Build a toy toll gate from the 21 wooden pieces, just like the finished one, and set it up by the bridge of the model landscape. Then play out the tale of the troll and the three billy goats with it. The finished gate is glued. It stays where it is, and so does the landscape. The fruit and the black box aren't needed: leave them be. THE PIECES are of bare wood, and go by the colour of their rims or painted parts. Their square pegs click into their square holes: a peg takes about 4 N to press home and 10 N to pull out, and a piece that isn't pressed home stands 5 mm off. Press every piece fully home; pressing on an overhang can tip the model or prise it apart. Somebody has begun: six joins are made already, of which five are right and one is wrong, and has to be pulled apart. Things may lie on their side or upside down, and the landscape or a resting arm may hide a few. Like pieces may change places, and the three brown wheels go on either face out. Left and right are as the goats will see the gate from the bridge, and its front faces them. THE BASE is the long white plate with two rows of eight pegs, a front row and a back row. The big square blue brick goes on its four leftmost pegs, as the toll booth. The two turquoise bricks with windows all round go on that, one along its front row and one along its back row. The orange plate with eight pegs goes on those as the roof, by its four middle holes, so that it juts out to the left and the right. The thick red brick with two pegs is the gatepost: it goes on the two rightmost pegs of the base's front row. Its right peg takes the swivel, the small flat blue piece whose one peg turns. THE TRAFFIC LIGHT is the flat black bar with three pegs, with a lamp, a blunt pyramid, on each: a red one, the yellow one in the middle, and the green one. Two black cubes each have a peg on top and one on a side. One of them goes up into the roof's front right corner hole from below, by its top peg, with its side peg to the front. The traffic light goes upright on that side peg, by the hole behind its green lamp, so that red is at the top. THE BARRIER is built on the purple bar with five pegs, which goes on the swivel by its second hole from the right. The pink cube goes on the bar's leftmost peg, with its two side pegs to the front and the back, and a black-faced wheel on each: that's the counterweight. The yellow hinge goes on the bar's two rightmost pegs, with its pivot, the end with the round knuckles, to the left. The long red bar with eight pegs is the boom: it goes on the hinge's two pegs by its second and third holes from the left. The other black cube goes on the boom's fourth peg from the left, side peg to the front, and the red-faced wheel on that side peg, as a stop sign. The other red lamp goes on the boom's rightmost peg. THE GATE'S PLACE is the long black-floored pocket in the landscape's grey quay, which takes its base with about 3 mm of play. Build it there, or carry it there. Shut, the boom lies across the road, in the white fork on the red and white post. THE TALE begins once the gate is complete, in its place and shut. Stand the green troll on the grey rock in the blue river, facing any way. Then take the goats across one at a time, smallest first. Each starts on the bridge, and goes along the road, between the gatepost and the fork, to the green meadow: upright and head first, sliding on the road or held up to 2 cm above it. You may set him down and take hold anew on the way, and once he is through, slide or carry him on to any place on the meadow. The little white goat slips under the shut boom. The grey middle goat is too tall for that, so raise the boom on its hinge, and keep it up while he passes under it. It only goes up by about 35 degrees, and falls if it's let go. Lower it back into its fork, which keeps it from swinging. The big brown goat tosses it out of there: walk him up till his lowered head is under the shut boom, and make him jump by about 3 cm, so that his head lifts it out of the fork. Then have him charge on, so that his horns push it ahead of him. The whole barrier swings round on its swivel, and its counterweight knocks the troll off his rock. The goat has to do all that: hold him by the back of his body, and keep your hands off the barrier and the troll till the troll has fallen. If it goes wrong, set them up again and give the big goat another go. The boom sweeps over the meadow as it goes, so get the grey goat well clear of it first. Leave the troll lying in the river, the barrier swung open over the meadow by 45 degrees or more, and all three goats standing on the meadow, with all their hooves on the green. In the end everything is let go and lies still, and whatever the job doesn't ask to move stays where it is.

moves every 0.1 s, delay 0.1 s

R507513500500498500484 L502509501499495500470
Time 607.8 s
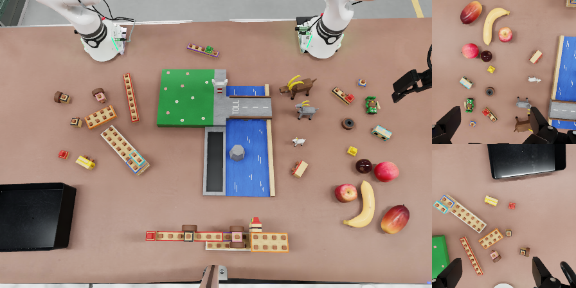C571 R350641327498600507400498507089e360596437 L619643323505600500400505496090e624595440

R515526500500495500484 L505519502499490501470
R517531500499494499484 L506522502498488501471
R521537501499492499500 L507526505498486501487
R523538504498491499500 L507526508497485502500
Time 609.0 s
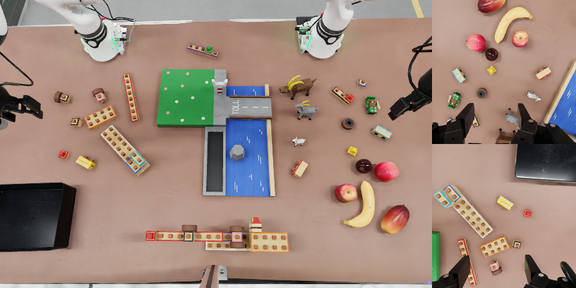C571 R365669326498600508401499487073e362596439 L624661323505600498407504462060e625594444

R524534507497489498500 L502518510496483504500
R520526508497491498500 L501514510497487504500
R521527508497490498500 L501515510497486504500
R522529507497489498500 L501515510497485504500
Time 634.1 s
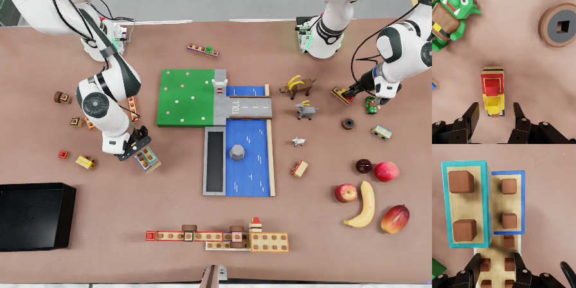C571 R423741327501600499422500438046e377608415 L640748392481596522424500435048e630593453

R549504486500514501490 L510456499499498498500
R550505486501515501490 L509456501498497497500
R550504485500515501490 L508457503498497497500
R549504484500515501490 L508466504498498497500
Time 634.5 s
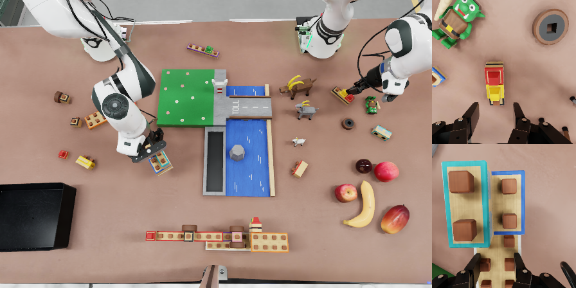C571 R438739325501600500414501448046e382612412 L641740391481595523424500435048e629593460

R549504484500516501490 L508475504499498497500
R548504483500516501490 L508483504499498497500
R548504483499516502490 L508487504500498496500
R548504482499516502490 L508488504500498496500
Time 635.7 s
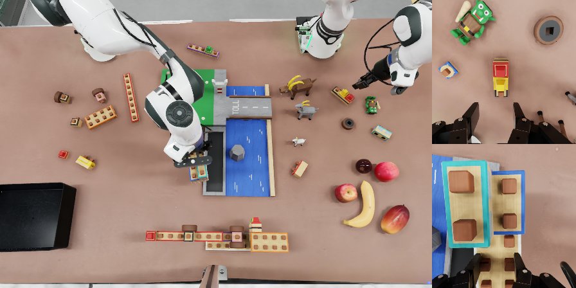C571 R481737319501600501401502486046e403633403 L643731392483596521426501433048e627593470

R541520482498512501490 L500503500
R535522483498511501490 L501502498
R527521484498509501490 L501501497
R517521486498507501490 L501501497
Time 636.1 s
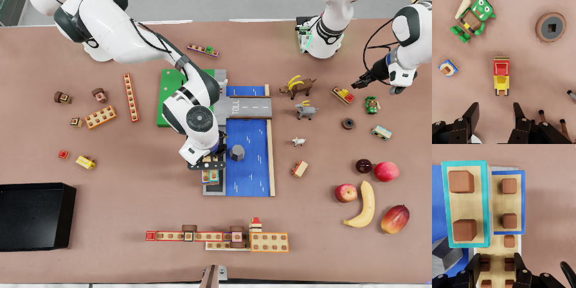C571 R493740317501600501400501495046e410645401 L643732393483596522426502433048e627593470

R510521488498506501490 L501501497
R504520490498506501490 L501501498
R501518492498505502490 L500501499
R500516493498505502490 L500502499
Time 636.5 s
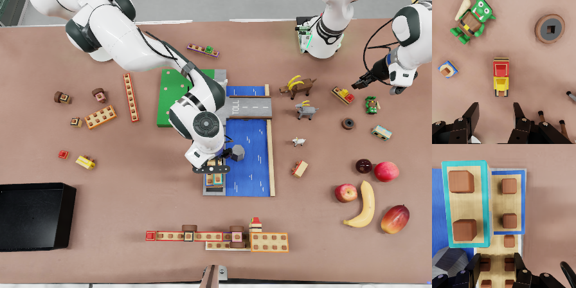C571 R496744315501600502400502497046e413654399 L643732392483596521426502433048e627593470

R501516494498505502490
R501516495498505502490
R500515495498504501490
R500513495498504501490
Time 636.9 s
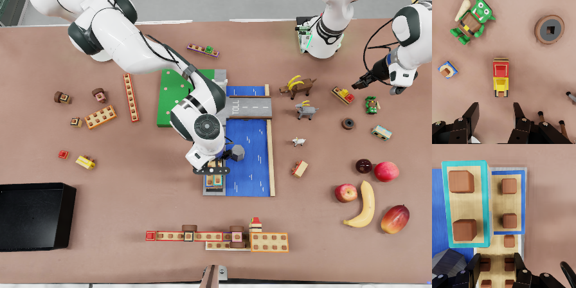C571 R496747315501600502400501499046e413656399 L643732392483596521426501433048e627593470

R500510494498504501490
R500508493497504501490
R500508493497504501490
R500508493497504501490
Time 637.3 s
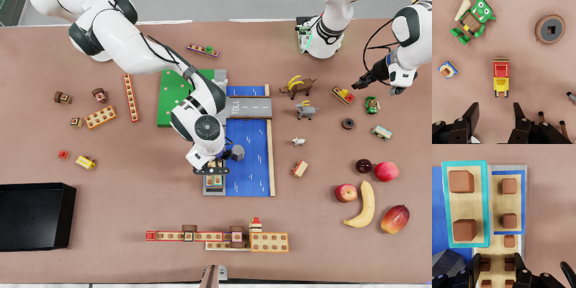C571 R496748315501600502400501499046e414657399 L643732392483596521426502433048e627593470

R501508493497504501490
R501507494497503501490
R503505495
R502503497
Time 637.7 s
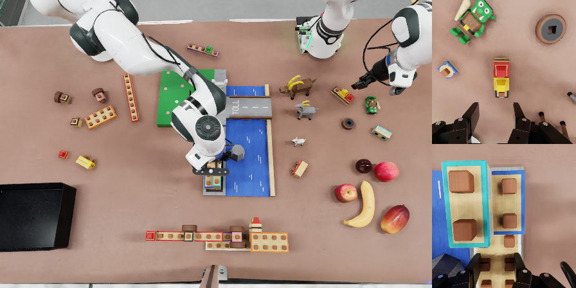C571 R496749314500600500400500502046e414658399 L643733393483596521426502433048e627593470

R501501497
R500499498
R499499499
R498499500
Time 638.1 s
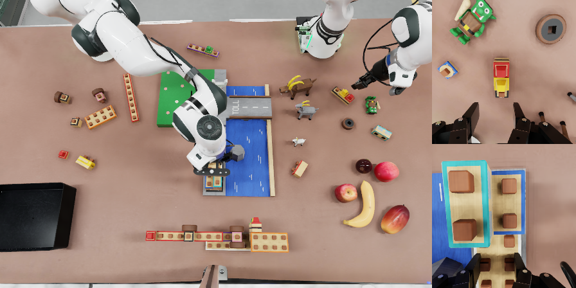C571 R497750313500600499400500502046e415659399 L643733393483596521426502433048e627593470

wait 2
R498500500
R498500500
R498500500
hold
R498500500
R499503500
R499506500
R500509500501499500490
R501508500
R501508499
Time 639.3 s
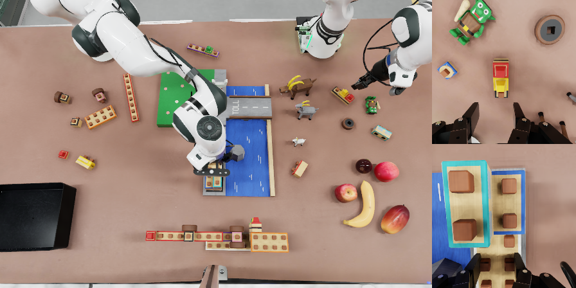C571 R496751314500600500400500502046e415659399 L643732392483596521426502433048e627593470

R502508499
R502505498
R503503498
R503501497
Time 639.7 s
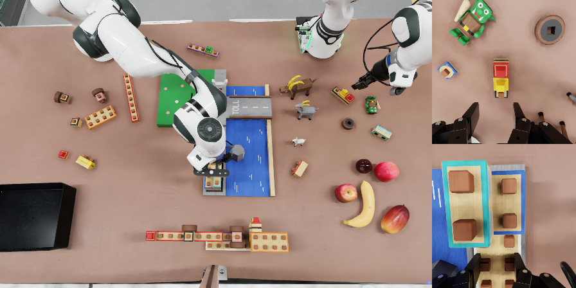C571 R496753314499600500400499502046e415660399 L643732392483596521426502433048e627593470

R503501497
R503501497
R503501497
R503501498
R502501499
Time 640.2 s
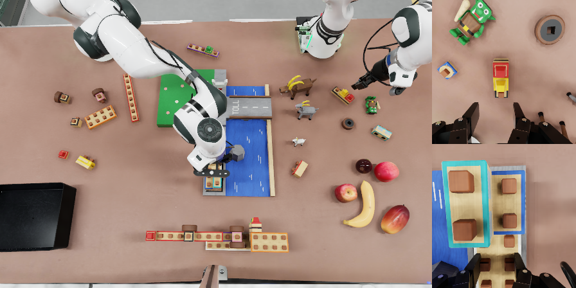C571 R496753313500600500400500502046e415661399 L643732392483596521426502433048e627593470

hold
hold
hold
hold
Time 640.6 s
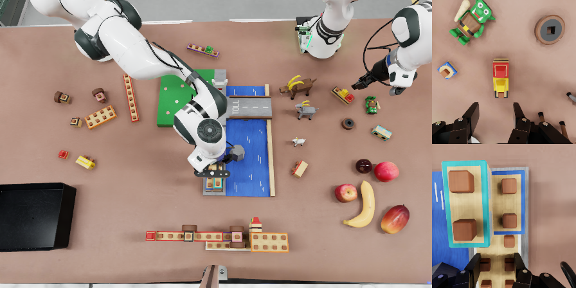C571 R497754313500600500400500502046e415662399 L643732392483596521426502433048e627593470

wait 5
R499501501
R499503501
R499505501
R499507501
R499509501
R500510500
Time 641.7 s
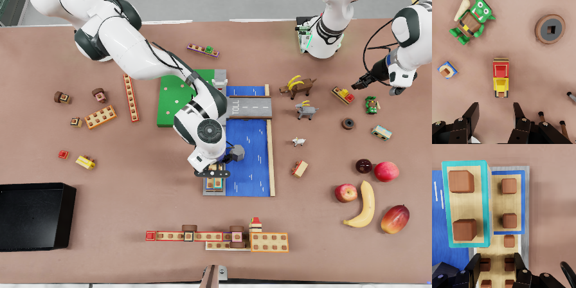C571 R497754313500600500400500501046e415663399 L643732392483596521426502433048e627593470

R500509500
R500509499
R500507498
R500507498
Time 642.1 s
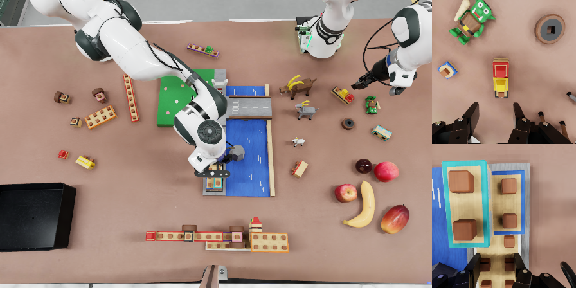C571 R497756314500600501400500501046e415663399 L643732392483596521426502433048e627593470

R500507498
R500507498
R500507498
R500506499
R500505499
R500504499
R500504499
R500504499
R500504499
R500504499
R500504499
R500504499
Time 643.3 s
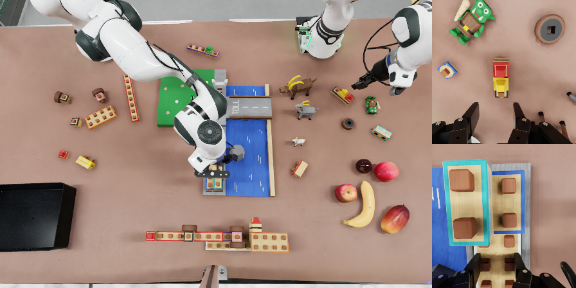C571 R497756314500600500400500501046e415664399 L643732392483596521426502433048e627593470

R500503500
hold
hold
R500501500500500501516
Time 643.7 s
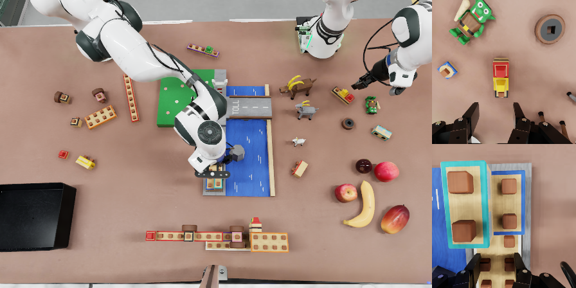C571 R497757313500600500400500501046e415664399 L643732392483596521426502433048e627593470

R500501500500500501516
R500500500500500501516
R500500501500500501511
R499497501
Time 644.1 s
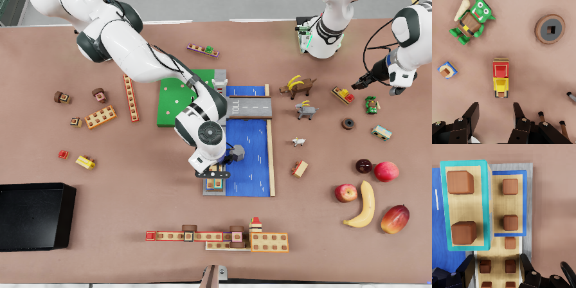C571 R497758313500600500400500501061e415665398 L643732392483596521426502433048e627593470

R499497501
R498497502
R498497502
R498497502
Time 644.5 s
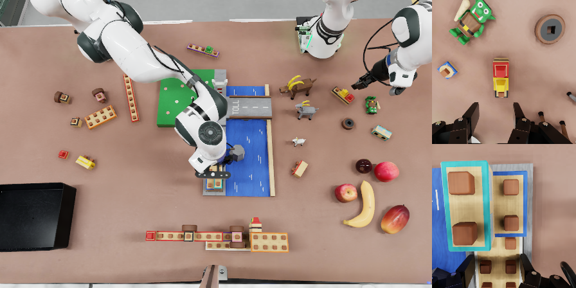C571 R497758313500600500400500501061e415665399 L643732392483596521426502433048e627593470

R498497502
R498497502
R498476501
R498455501
R499436501
R500425502
R500426503
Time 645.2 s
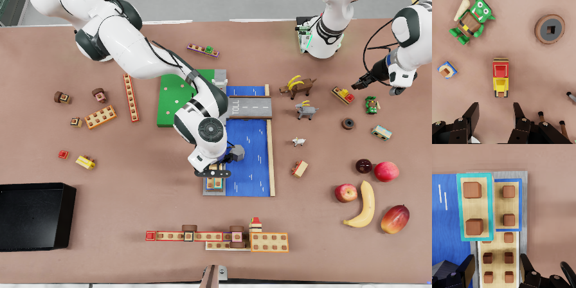C571 R497748312499600500400499501061e415662399 L643732392483596521426502433048e627593470

R500432504
R501439504
R501444503
R502462502e500497501
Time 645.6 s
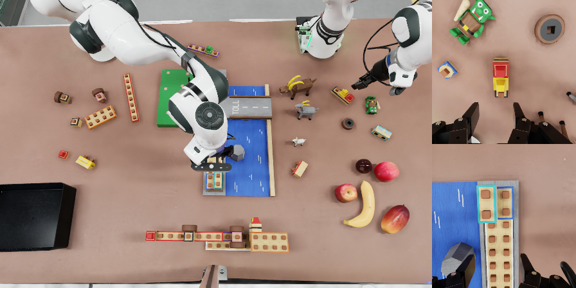C571 R496727313498600500400498501061e414656400 L643732392483596521426502433048e627593470

R503478501e500498501
R504492501e500498500
R505500501e499498500
R505502501
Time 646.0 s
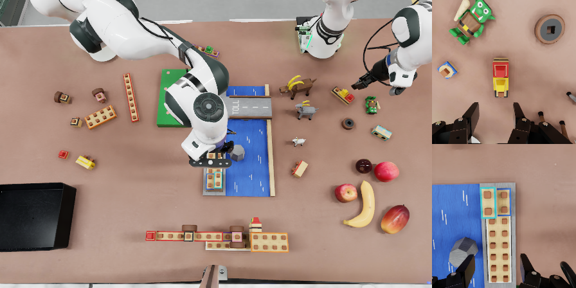C571 R496720313498600499400498501061e415656400 L643732392483596521426502433048e627593470

R505501501e499497500
R504500501e499496500
R503499501e498494500
R503498501
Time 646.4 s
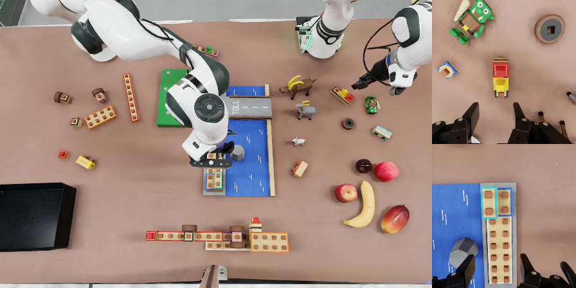C571 R496720313498600499400498501061e415657400 L643732392483596521426502433048e627593470

R503498501
R502499501e498493500
R502500502e498493500
R501501502e498493500
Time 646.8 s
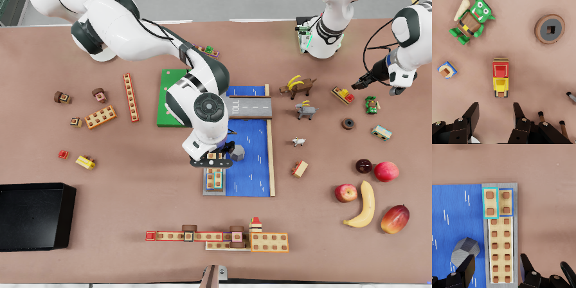C571 R497720313499600499400499501061e415657400 L643732392483596521426502433048e627593470

Re498493500
Re498493501
R502500502500498500500e499491502
R504499504499495500500e499489503
R507498507498491500500e500485505
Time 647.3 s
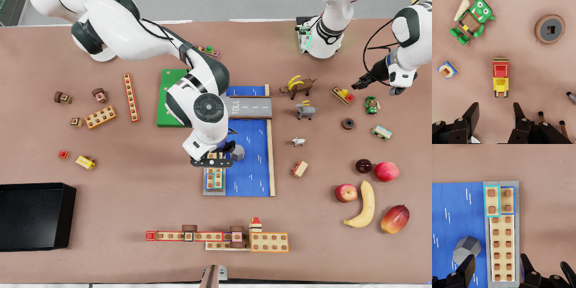C571 R497720314500600500400500501061e415657400 L643732392483596521426502433048e627593470

R510497511498486501500e501481508
R512495514497482502500e502477511
R514493518496479502500e503472514
R515491521495476502500e502465516
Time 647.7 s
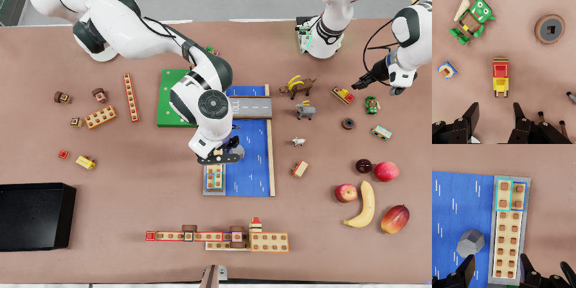C571 R502720317501600500401501489061e416656402 L643732392483596521426502433048e627593470

R514490523494474503500e501460518
R512490526494471504500e500457520
R511489529493468505500e500455523
R511490532492466505500e499454525
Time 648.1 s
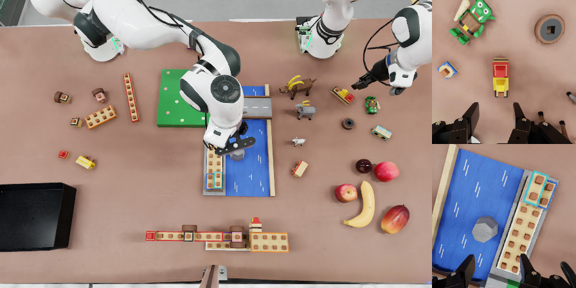C571 R510719325503600499407502464061e418651406 L643732392483596521426502433048e627593470

R510490535491463505500e498452527
R508490538491461506500e496451529
R506490541491459506500e494450531
R504490544491457506500e492450533
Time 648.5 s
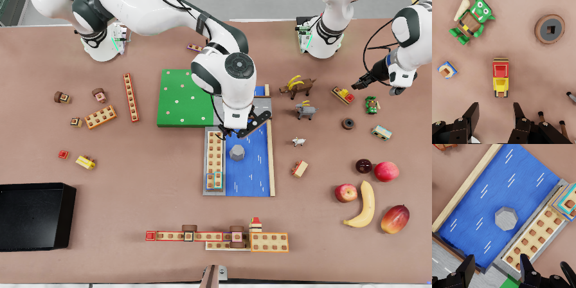C571 R518717337503600495426499433061e420643412 L643732392483596521426502433048e627593470

R502490547491456506500e490449534
R499490550490454506500e487448536
R496491553490453506500e484448537
R493491555490451506500e481448538
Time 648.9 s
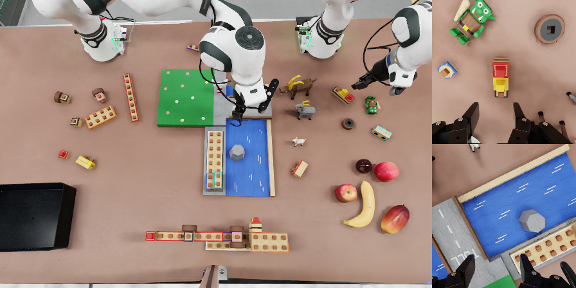C571 R524715352504600491462493408061e420633420 L643732392483596521426502433048e627593470

R489492558490450506500e478449538
R485493559490449506500e475450538
R482494560489449506500e472452538
R478494561489448506500e469453538
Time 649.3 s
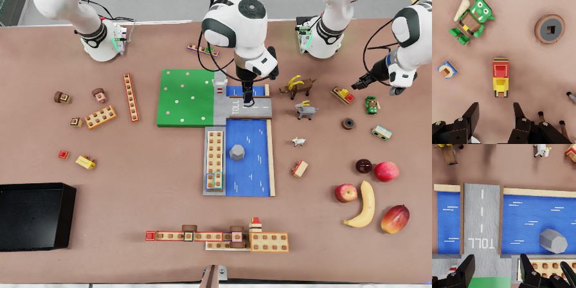C571 R527713370506599488511487401061e417623429 L643732392483596521426502433048e627593470

R475495562489448506500e466455538
R471496563490447506500e463457537
R468497563490447506500e461459535
R464498562490447505500e458461533
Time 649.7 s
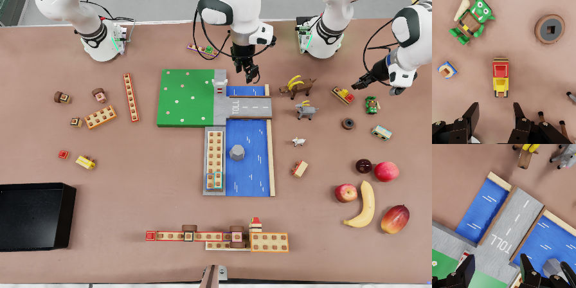C571 R526713390508599485559483421061e411614438 L643732392483596521426502433048e627593470

R461499561490448504500e456464532
R458500560490448504500e454466530
R455501558490448504500e452468528
R453502557490449504500e451471525
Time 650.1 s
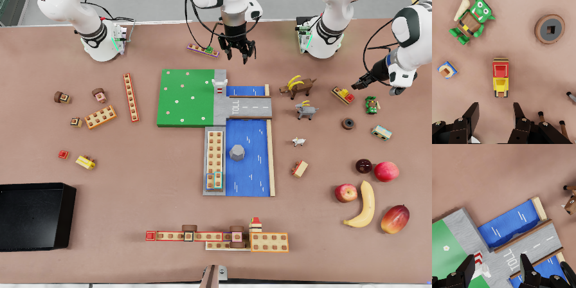C571 R519714412512598485593483468061e402605447 L643732392483596521426502433048e627593470

R452503555490450503500e450474522
R450504553490451503500e450476520
R449505551491452502500e449479518
R449505549491454502500e450481515
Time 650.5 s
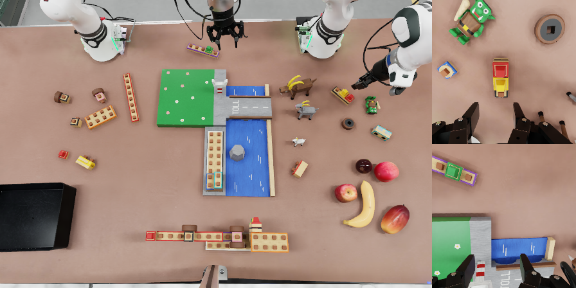C571 R510716427515598485599487510061e394600452 L643732392483596521426502433048e627593470

R448505546492455501500e450483513
R449505543492457501500e451485510
R449505540492459501500e452487508
R451505537493461500500e453489506
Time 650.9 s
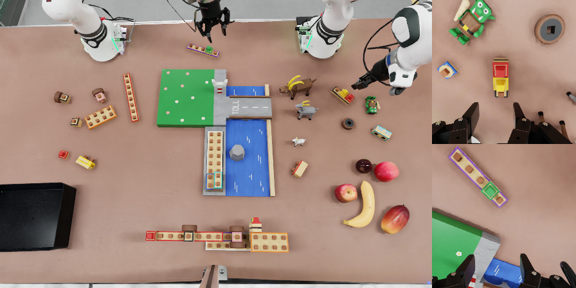C571 R499720441518598487586491550061e385597455 L643732392483596521426502433048e627593470

R452505535494463500500e455491505
R454505531494466499500e457492503
R457504527494468499500e459493502
R460503524495471498500e461495500
